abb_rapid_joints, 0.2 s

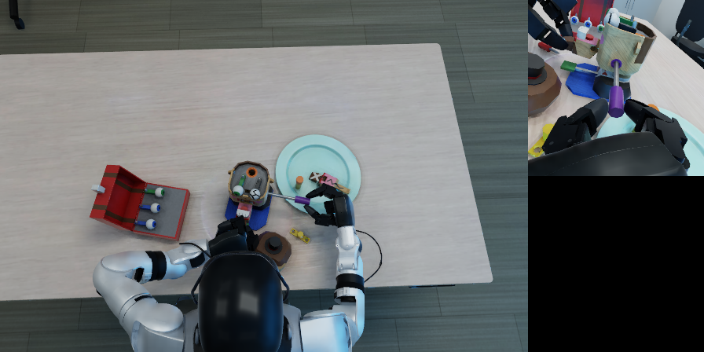R joints -12 -25 -7 21 -1 -15 4, 310 -155 88, 30 90 -31, 93 -21 30, 16, tips -8 71 128, -9 94 128, -47 40 57. L joints -56 48 -98 -7 95 33 27, 248 18 81, 77 -18 -61, -22 -97 0, 23, tips 3 69 122, 2 99 128, 45 46 56. Camera 28 -32 1064, 34 -1 -94, -1 -100 1
T_ROB_R: MoveAbsJ [-12.3,-25.1,-7.4,21.3,-1.5,-14.8,4.2], vmax, fine, tool0;
T_ROB_R: g_MoveTo 16.3;
T_ROB_R: Set_thumb [-8.4,71.4,128.4];
T_ROB_R: Set_index [-8.9,93.9,127.6];
T_ROB_R: Set_middle [-47.2,40.4,57.1];
T_ROB_L: MoveAbsJ [-56.0,48.5,-97.8,-6.7,94.9,33.1,27.0], vmax, fine, tool0;
T_ROB_L: g_MoveTo 22.5;
T_ROB_L: Set_thumb [2.5,68.5,122.4];
T_ROB_L: Set_index [2.4,99.5,128.2];
T_ROB_L: Set_middle [45.0,46.3,56.4];

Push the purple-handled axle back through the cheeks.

T_ROB_R: g_MoveTo 0.0;
T_ROB_L: MoveAbsJ [-57.0,47.4,-97.6,-4.3,92.7,32.4,28.6], vmax, fine, tool0;
T_ROB_L: g_MoveTo 0.0;
T_ROB_L: Set_thumb [2.5,68.6,122.3];
